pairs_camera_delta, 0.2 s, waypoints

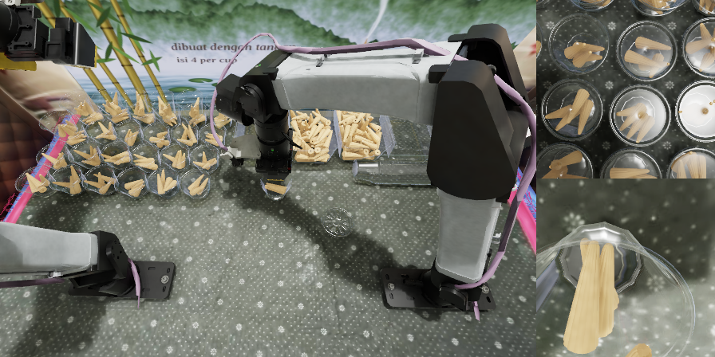R 21 -17 559, 9 48 87, 10 -87 48, 9. L -337 -186 400, 4 6 100, 100 -1 -4, 94. Camera 552, -2 -52 -85

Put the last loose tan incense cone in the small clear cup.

R: position x=+0 y=+14 z=+13 rotation rx=-2.8 ry=+1.9 rz=-1.1 grip=-2 | L: position x=+0 y=+0 z=+0
